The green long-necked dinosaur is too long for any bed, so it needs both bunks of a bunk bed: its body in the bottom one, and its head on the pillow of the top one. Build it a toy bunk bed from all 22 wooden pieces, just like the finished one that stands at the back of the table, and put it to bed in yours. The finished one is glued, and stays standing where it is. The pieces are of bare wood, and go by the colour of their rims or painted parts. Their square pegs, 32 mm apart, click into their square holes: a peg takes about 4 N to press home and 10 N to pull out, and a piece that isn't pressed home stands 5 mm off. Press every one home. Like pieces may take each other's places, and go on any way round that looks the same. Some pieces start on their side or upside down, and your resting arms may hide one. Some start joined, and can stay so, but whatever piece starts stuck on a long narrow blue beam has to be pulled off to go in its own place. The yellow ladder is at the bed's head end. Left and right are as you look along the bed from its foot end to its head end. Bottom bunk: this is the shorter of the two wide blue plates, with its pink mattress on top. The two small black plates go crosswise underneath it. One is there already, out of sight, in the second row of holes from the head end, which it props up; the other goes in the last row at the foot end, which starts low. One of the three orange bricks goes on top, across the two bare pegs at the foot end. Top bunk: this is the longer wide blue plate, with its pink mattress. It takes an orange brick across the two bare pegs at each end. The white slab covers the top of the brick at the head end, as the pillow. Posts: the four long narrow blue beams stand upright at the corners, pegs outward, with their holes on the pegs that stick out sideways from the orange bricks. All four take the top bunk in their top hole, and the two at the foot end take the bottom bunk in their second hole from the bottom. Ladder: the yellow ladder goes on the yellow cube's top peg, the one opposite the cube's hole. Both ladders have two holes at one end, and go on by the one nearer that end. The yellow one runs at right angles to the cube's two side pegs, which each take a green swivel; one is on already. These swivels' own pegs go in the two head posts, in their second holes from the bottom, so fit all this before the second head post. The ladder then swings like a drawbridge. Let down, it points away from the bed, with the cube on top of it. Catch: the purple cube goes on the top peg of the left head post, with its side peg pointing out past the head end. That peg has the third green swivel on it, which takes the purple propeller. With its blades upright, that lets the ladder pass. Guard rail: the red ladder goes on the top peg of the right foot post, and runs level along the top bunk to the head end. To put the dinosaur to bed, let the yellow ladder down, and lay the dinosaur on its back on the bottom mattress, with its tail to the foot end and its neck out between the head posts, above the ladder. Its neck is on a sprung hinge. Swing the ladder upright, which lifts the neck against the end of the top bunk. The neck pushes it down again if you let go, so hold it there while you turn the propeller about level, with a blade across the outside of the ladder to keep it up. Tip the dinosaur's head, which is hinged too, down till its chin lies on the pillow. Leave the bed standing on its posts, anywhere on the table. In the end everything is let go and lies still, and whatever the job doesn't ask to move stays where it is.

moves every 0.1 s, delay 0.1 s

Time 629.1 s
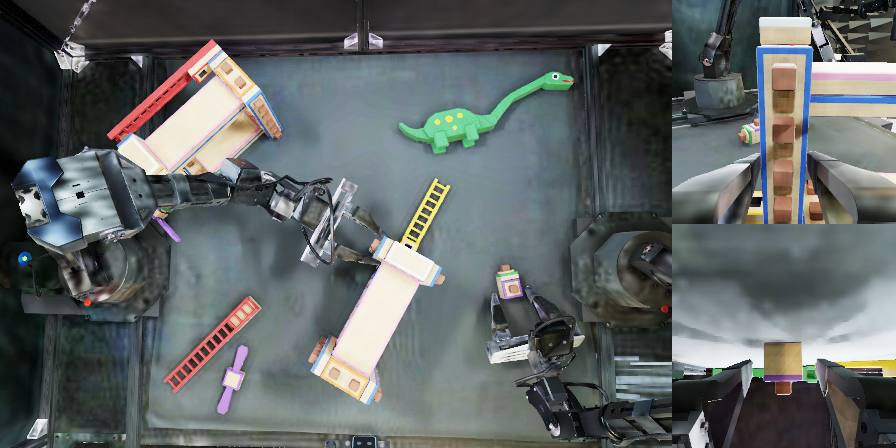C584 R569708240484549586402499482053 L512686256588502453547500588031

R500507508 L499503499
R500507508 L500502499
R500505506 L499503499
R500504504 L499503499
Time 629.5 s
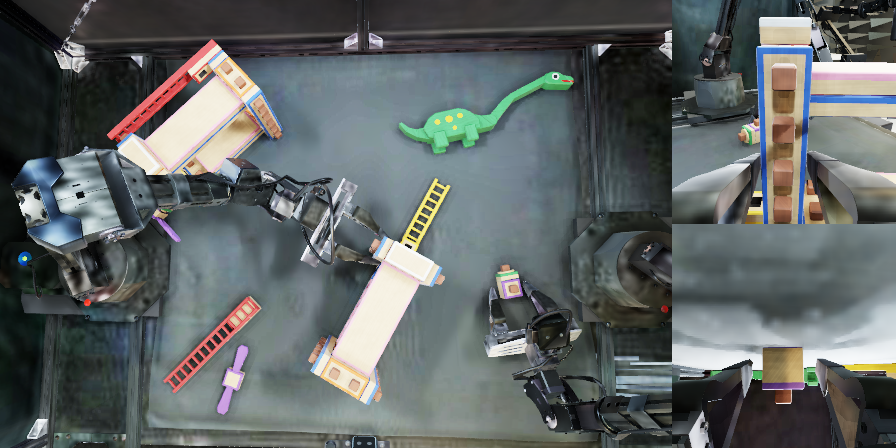C584 R568710243484549586402499482053 L512686256588502453547500588031

R500503502 L499503499
R501503501 L499503499
R501502501 L499503499
R501502501 L499503499
R501502500 L499503499
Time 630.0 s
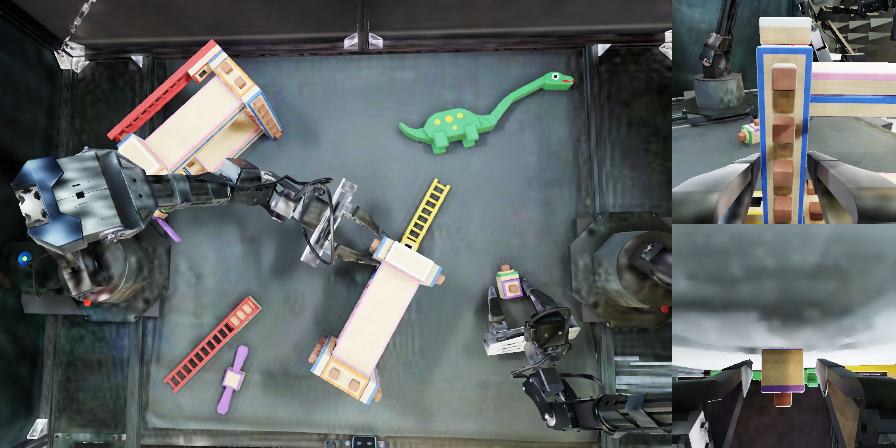C584 R568710243484549586402499482053 L512686256588502453547500588031

R501501500500500500460 L499503499
R501501500500500500460 L500502499
R501500500500500500460 L499503499
R500500500500500500470 L499503499
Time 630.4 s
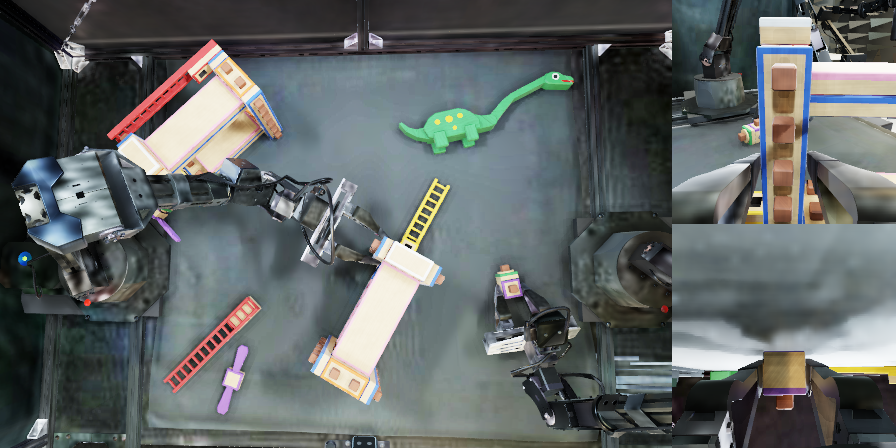C584 R568710243484549586402499482031 L512686256588502453547500588031

R500500500500500500471 L499503499
R500500500500500500471 L500502499
L499503499
L499503499
L499503499
L499503499
L500502499
L499503499
L499503499
L499503499
R500487500 L499503499500501501524
R500474500 L499503499500501501524
R500465500 L496493502500501500520
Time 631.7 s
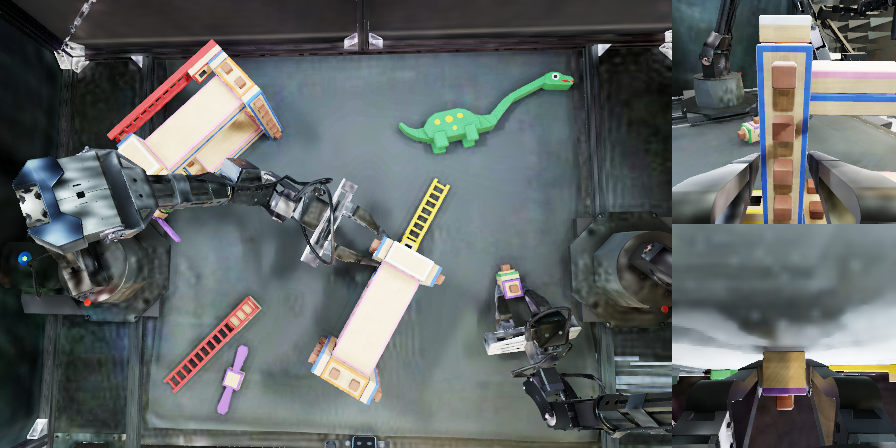C584 R568707243484549586402499482031 L511688256588504452548500588050

R500462500501500501490 L493479506
R500474500 L489470510
R499487499 L486467512
R499496498 L483465512
